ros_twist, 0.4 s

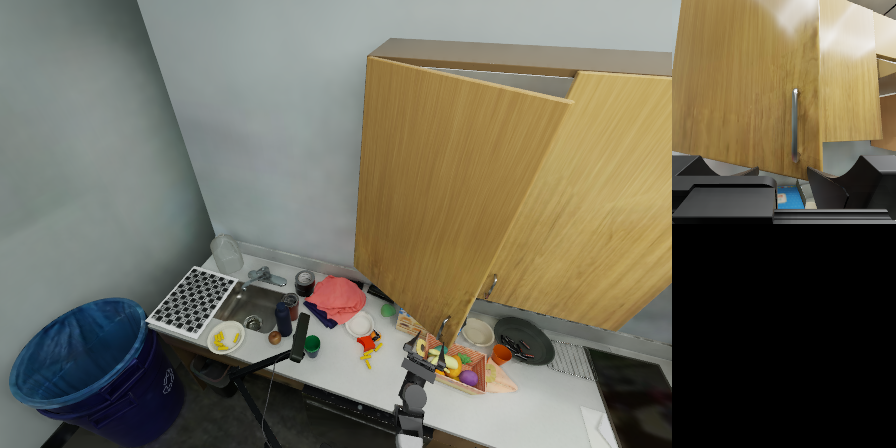R 432 -5 515, 88 -22 43, -25 -97 2, 73. Camera -135 145 1399, 74 23 -63, 30 -95 1

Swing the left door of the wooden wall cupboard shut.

twist: {linear: {x: 0.235, y: -0.114, z: -0.017}, angular: {x: -0.01, y: 0.00, z: -0.04}}
gripper: {position: 0.074}
